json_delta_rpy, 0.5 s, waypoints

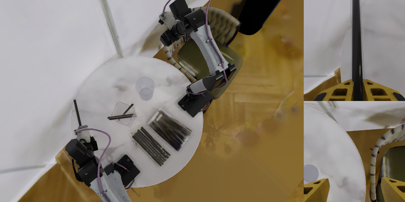R 278 -351 307, 44 4 -89, 3 -100 -3, 60. L 223 285 200, 69 -9 -72, -42 -86 -30, 8. Camera -45 82 1112, 18 -17 -97, -70 -71 0

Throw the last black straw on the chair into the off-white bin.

{"right": {"position": {"x": -2.1, "y": -5.1, "z": 2.2}, "rotation": {"roll": -0.7, "pitch": 0.4, "yaw": -2.2}}, "left": {"position": {"x": 14.6, "y": 51.2, "z": -38.5}, "rotation": {"roll": -2.2, "pitch": 2.6, "yaw": 1.6}, "grip": 0.04}}
